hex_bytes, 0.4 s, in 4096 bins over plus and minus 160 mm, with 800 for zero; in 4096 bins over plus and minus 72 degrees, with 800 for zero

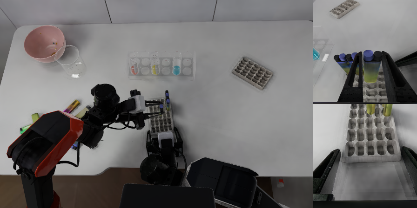R -17 854 269, -11 36 93, 99 1 11, 77. L -23 762 315, 96 22 18, 14 20 -97, 22. Camera 868, -4 92 40, 100 4 0

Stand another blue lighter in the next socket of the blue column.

8008008008008008004E47C3800884809800806FFF
